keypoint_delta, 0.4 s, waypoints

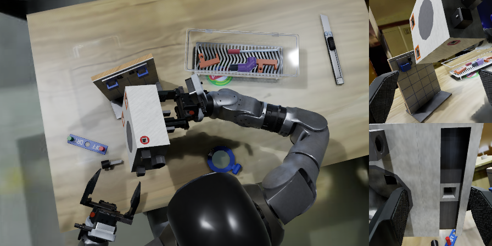R -70 725 148, -94 -30 -15, -25 32 91, 54. L -135 758 6, 38 -25 89, 91 30 -30, 82. Camera 931, 0 99 17, 100 0 0

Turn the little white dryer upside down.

R501491492495487560517465486 L506491526509487491505469489
